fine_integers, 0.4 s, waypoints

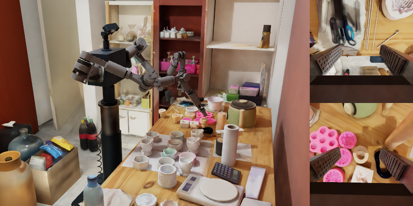R 621 110 100, 47 29 -83, 52 -85 0, 81. L 372 441 113, -2 2 -100, -1 -100 -2, 81. Camera 932 -1741 851, -32 88 -34, 94 34 0
62129,10962,9981,-27529,-7764,-8382,8060,37151,44084,11258,-31206,201,335,8060

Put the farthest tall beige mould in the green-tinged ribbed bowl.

62109,11373,5991,-27423,-7783,-8528,8060,37155,44098,11260,-31202,189,332,8060
